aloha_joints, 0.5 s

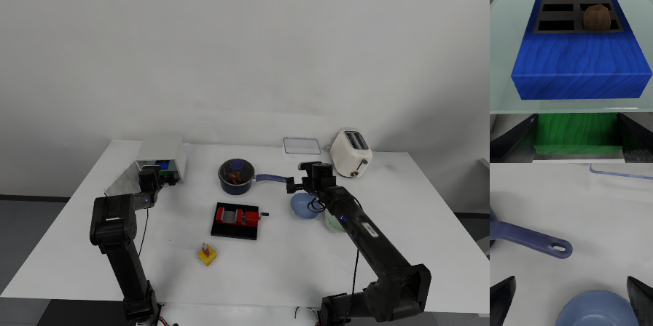R joints 11 82 71 -28 1 0, 426 -225 184, 74 13 -66, 18 -98 0, 87. L joints 13 112 61 25 6 3, 531 392 54, 88 9 -47, 10 -100 0, 58. Camera -80 8 824, 68 -1 -73, 3 -100 3
[0.223, 1.960, 1.073, 0.433, 0.103, 0.044, 0.66, 0.197, 1.438, 1.247, -0.480, 0.025, -0.002, 0.99]

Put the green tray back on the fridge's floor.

[0.215, 2.017, 1.106, 0.441, 0.089, 0.039, 0.53, 0.197, 1.438, 1.247, -0.480, 0.025, -0.002, 1.00]
